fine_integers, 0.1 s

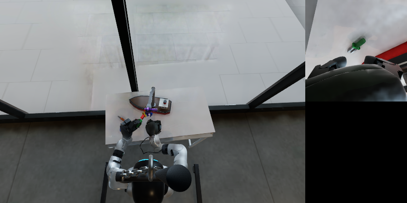R 327 -52 55, 42 -38 -82, 78 61 11, 32, tips -29 64 133, -26 100 130, -57 44 58. L 299 57 215, 52 -85 6, 4 10 99, 24, tips 23 62 121, 23 90 125, 50 34 46. Camera 26 -8 1100, 42 -2 -91, -2 -100 1
32719,-5218,5498,11622,22737,-2113,3205,-2939,6414,13259,-2593,9974,13043,-5719,4386,5770,29916,5667,21520,14400,4778,3706,2419,2273,6183,12123,2278,8967,12522,4967,3424,4627

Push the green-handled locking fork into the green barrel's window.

33044,-4714,4951,11617,22475,-1839,3864,-2935,6450,13254,-2592,9971,13043,-5719,4386,5769,29873,5627,21559,14414,4765,3711,0,2276,6177,12123,2292,9014,12535,4966,3424,4626
